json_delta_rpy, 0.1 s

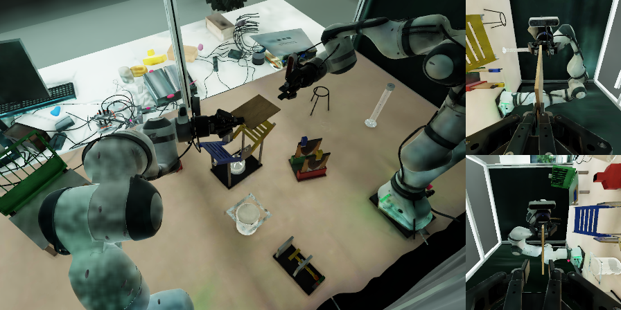R 463 -199 410, -22 98 0, 0 0 -100, 35. L 418 10 406, -32 -95 0, 0 0 100, 5. Camera -189 381 1154, 52 -29 -80, -49 -87 0

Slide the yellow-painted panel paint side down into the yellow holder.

{"right": {"position": {"x": -1.5, "y": 8.1, "z": -0.9}, "grip": 0.41}, "left": {"position": {"x": 0.3, "y": 0.1, "z": -0.4}, "grip": 0.00}}
